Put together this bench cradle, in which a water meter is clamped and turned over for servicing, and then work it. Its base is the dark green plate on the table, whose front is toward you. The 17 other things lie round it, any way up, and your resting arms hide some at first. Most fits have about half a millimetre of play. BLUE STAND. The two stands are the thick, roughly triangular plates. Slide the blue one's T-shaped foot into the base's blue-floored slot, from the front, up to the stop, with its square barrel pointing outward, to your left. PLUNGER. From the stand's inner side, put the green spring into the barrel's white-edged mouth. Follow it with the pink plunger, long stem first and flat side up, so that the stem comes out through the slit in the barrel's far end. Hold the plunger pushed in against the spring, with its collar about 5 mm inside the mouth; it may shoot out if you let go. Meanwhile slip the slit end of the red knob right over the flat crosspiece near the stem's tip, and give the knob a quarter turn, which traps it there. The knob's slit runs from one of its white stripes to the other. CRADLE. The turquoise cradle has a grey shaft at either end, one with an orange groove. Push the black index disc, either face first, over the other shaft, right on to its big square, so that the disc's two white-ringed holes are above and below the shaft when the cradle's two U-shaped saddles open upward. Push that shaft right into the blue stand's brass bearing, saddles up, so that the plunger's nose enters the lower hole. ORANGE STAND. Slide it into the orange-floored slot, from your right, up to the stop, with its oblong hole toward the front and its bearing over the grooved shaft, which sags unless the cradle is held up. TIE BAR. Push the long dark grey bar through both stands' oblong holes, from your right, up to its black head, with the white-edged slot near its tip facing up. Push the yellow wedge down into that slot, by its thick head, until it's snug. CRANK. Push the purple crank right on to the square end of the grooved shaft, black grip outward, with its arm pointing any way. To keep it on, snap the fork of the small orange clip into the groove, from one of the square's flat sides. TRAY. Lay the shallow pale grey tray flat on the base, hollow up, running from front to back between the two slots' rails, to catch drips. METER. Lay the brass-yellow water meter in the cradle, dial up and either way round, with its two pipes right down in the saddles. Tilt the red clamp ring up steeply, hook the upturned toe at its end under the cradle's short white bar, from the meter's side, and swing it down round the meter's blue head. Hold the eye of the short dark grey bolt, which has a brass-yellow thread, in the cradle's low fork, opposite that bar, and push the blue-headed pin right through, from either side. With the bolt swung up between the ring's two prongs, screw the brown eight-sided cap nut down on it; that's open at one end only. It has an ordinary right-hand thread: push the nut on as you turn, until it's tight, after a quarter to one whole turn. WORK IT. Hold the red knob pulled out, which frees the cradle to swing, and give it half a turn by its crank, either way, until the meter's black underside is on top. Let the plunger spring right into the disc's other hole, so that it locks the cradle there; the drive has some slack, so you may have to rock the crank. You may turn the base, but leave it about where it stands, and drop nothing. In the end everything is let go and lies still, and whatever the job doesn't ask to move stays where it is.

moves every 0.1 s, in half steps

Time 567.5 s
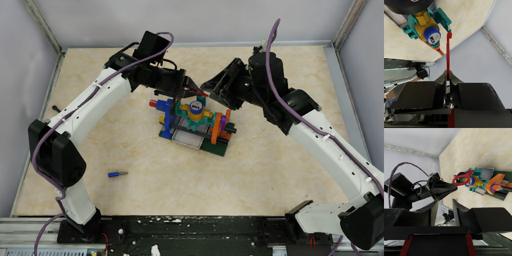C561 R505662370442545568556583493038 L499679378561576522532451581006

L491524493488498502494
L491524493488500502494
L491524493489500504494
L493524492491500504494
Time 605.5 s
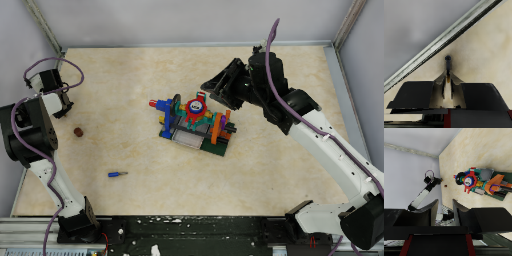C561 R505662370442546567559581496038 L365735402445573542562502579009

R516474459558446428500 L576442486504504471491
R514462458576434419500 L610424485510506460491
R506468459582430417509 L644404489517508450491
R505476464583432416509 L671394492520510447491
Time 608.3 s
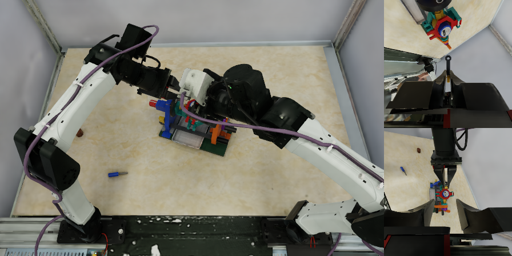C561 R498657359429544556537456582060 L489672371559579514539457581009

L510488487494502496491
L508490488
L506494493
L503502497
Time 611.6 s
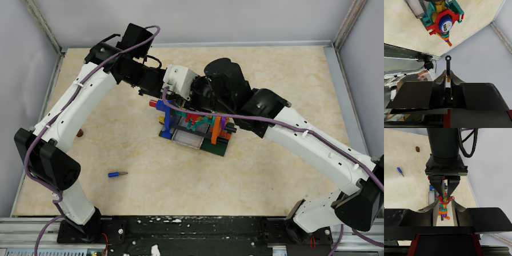C561 R490661365430547554534456583032 L490671369561579512539458582009

hold
R504502499
R504502499
R504502499
R504502499
R504502499
R504504499
R504502499
R502504499
R502504499
R502504499
R502506499
R502504499
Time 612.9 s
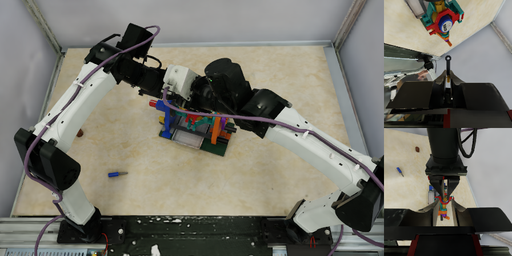C561 R490661365430547554534455583032 L490671369561579512539458582009

R500504500
hold
hold
R500502500499500498468
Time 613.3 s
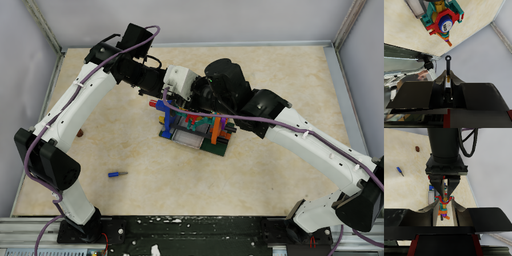C561 R490661365430547554534455583027 L490671369561579512539458582009

R500502500500500500468
R500502500499500498480
R500502500499500498494
R500502500499500498494
R500502500499500498494
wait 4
L500500500500500500520
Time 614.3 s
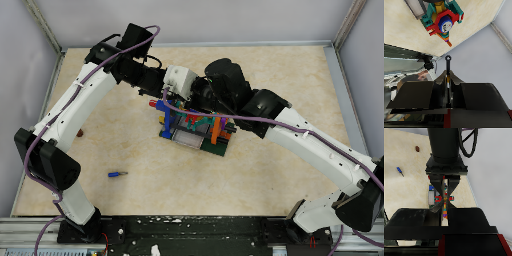C561 R490661365430547554534455583007 L490671369560579512539458582009

L500500500500500500520
L500500500500500500518
hold
hold
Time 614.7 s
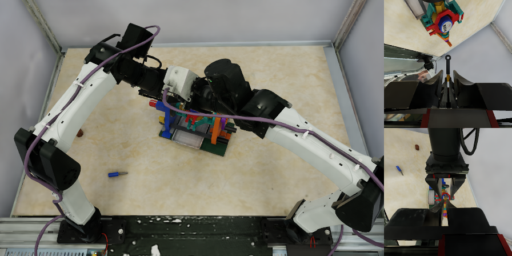C561 R491662365431548554534455583007 L490671369560579512539458582028

R496496501
R496496501
R498494501
R498492501
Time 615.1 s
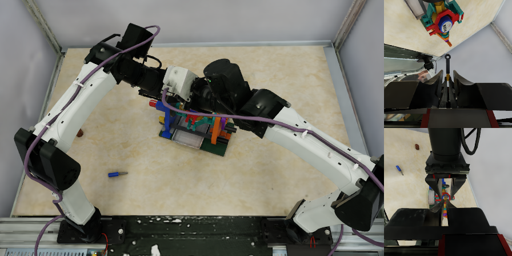C561 R491662365431548554534455583007 L490671369560579512539458582028

R498492501 L480482488496502501500
R500494500 L461466477494504502500
R500498500 L454448481498502501500
L451436491501500497500
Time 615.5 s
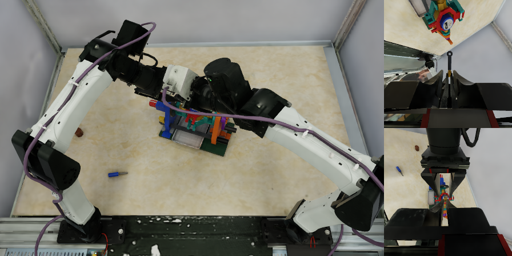C561 R490661365431548554534455583007 L487667368560579511539459582028

L464452495
L477470492
L487490488
L491496488
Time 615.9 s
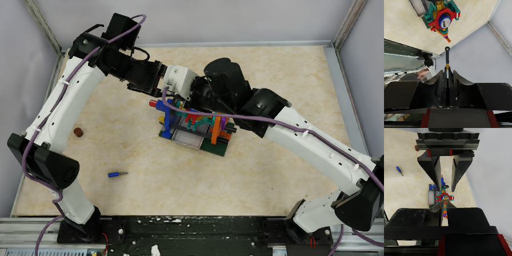C561 R490661365431548554534455583007 L485662368561579513538458582028

L493496492
L493494494
L493494494
L495494498
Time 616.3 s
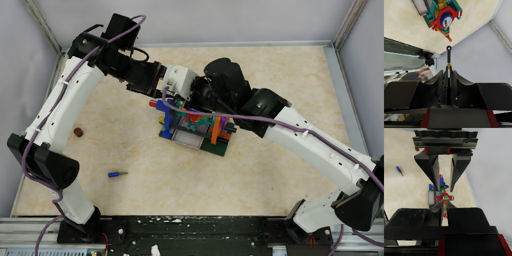C561 R490661365431548554534455583007 L484662367561579511539458582028

L496496500
L498496501
hold
hold
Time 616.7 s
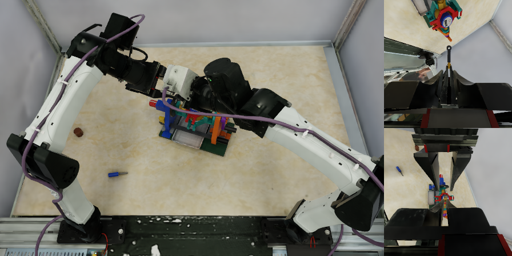C561 R490661365431548554534455583007 L484662367561578511539458582028

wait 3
R539490502497510499494 L466500494500492506500
R579480504495522498494 L431502488496484512500
R628478504497534499494 L386532478492474518500
R665472505499544503494 L357564463487466522500
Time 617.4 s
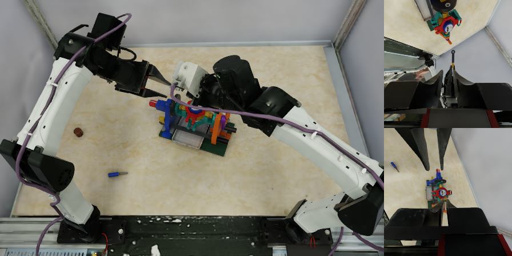C561 R500659366437549560540455580007 L474662367558580515533461586028

R682482498501548504494 L349598449480466525520
R684512493498548501494 L355610447479468523520
R669542488492546497494 L366620447478470521529
R656554489490542497494 L371628443477472519515
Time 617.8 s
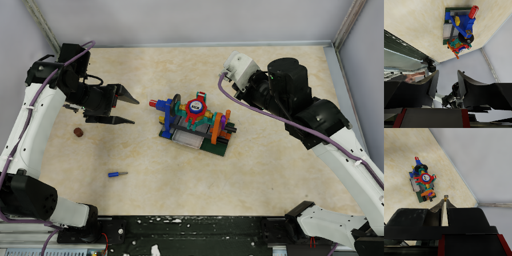C561 R529655367453544576560453565007 L451677358548587514518474595056

R624550488490536497494 L376630441479474517525
R599542490491528499494 L383630440480476514516
R550532489494514500494 L388636438481476512520
R519530493494504500494 L393640434480476510510
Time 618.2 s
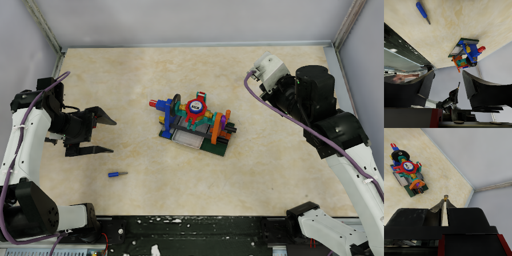C561 R545658366467545583570453553007 L433696349542590511501487599081

R500528494494498500494 L406640435479476508507
R496526495494496500494 L416638438481476505500
R496522495494496500494 L447618446480482503500
R496522495494498500494 L470602451481488501500
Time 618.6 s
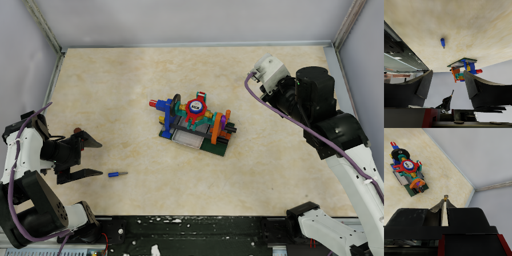C561 R545659366466546582570454554007 L421714340541591509484497599085

R496518495 L490566468486498501500
R499512496 L498544477490502502500
R499506496 L498526484492502501500
L500520483492500501500
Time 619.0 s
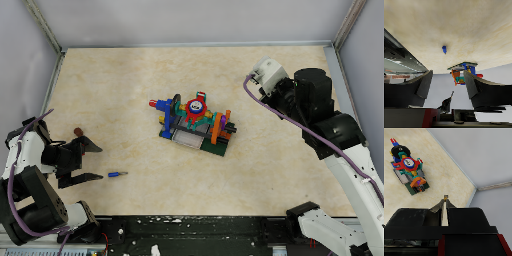C561 R545661365466547581570455555007 L420718340541591509484497599085

L502520478489500500500
L504520477489500500500
L503518480489500500500
L501512487492500501500
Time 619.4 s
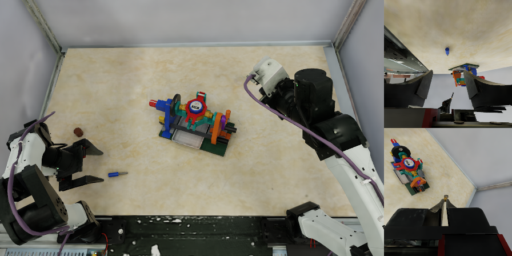C561 R545661365466547581570455555007 L420720337541591506484500599085

L500506494
hold
hold
hold
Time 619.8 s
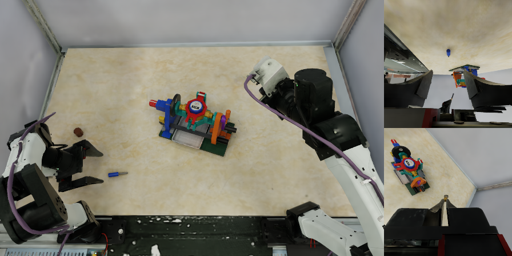C561 R545661365466547581570455555007 L420721337540591505485502599085

hold
hold
L502526512503498503460
L502550523508496503460
L500564532511494506466
